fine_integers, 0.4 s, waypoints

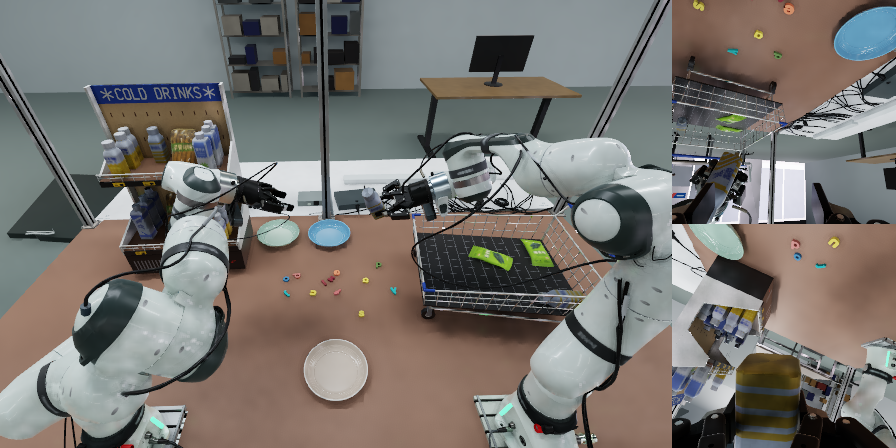R 496 -154 398, 3 93 -36, -91 -12 -40, 47. L 498 126 425, 30 -82 -49, 93 36 -1, 80. Camera -361 8 996, 79 -3 -61, -4 -100 0
49560,-15361,39763,-16796,11109,7150,4743,49800,12572,42451,12228,17878,-7357,7959

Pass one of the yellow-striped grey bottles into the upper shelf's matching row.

47378,-3728,40684,-12134,12169,11845,1128,47599,3676,46691,14975,14956,-10027,7957
